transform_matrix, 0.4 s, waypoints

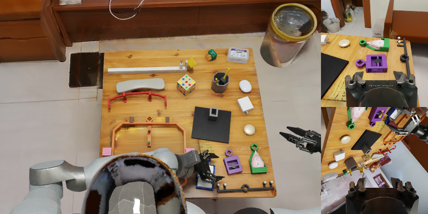R 376 -452 227, 55 77 -33, -55 63 55, 61. L 306 -257 42, 16 -75 -64, -98 -21 0, 76. Camera -64 -32 1318, 44 0 -90, 0 -100 0
right matrix: -0.627 -0.547 0.555 0.376 0.127 0.631 0.766 -0.452 -0.768 0.551 -0.326 0.227; gripper: 0.061
left matrix: 0.136 -0.977 0.165 0.306 -0.628 -0.214 -0.749 -0.257 0.767 -0.002 -0.642 0.042; gripper: 0.076

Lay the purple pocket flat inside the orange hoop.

right matrix: -0.628 -0.546 0.554 0.376 0.127 0.631 0.766 -0.452 -0.768 0.551 -0.327 0.227; gripper: 0.063
left matrix: 0.144 -0.976 0.166 0.313 -0.628 -0.220 -0.747 -0.273 0.765 0.003 -0.644 0.028
